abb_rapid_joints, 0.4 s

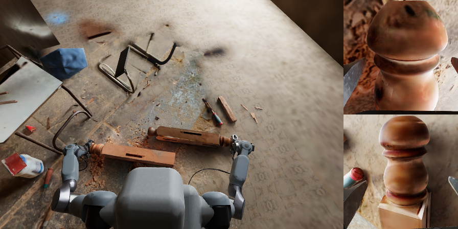R joints -59 63 49 76 113 -15 63, 463 -526 127, 41 -5 -91, -90 12 -41, 101. L joints 56 -42 -24 -51 -128 30 -41, 432 596 64, 35 -4 -94, 93 -13 35, 101. Camera 17 -46 1462, 47 0 -88, 0 -100 1
T_ROB_R: MoveAbsJ [-59.4,62.8,48.7,76.3,113.5,-15.2,63.0], vmax, fine, tool0;
T_ROB_R: g_MoveTo 101.4;
T_ROB_L: MoveAbsJ [56.1,-42.3,-23.7,-51.3,-128.2,29.7,-40.8], vmax, fine, tool0;
T_ROB_L: g_MoveTo 101.4;

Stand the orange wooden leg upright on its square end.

T_ROB_L: MoveAbsJ [52.0,-44.4,-21.1,-45.3,-125.2,30.9,-37.8], vmax, fine, tool0;
